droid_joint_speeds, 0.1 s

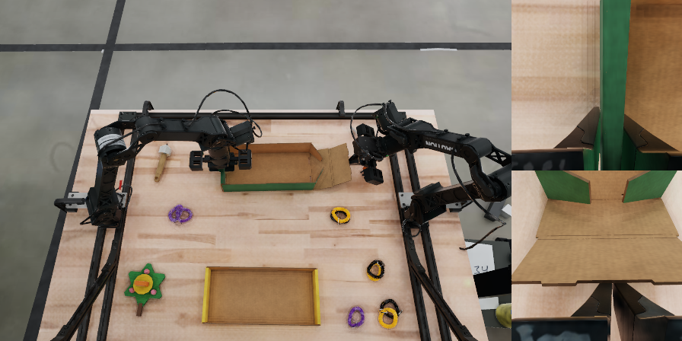R joints -64 77 30 -26 -33 -61, 170 -278 56, -1 61 -79, 100 3 0, 1. L joints 26 118 79 -51 1 -66, 155 125 30, -1 -1 -100, 2 -100 1, 8. Camera -301 6 1047, 41 1 -91, 0 -100 -1

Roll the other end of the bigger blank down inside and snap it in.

[0.19, -0.11, 0.25, -0.23, 0.06, 0.22, 0.98, 0.00, 0.00, 0.00, 0.00, 0.00, 0.00, 1.00]
